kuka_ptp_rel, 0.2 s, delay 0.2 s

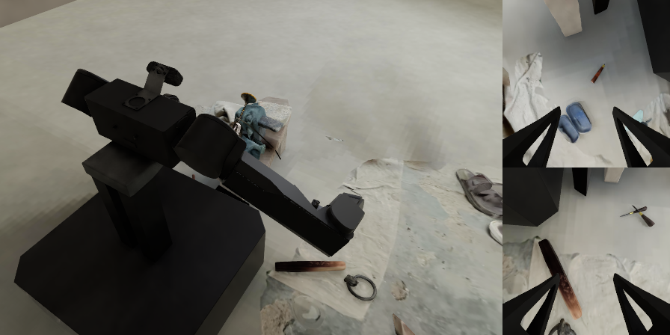R joints -19 58 41 -66 34 59 -43, 297 -431 151, 1 55 -84, 100 7 5, 82. L joints 37 -38 -53 70 -16 -74 0, 393 251 154, -6 -34 -94, -96 29 -4, 79. Camera -464 -599 1190, 61 36 -70, 52 -85 1

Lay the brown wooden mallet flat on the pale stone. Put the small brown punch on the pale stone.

R: PTP_REL {A1 -0.54, A2 -0.18, A3 4.52, A4 0.99, A5 6.16, A6 -4.96, A7 -3.10}
R: GRIP(81.8)
L: PTP_REL {A1 1.48, A2 1.58, A3 -7.11, A4 -0.16, A5 -6.35, A6 2.93, A7 4.01}
L: GRIP(77.2)
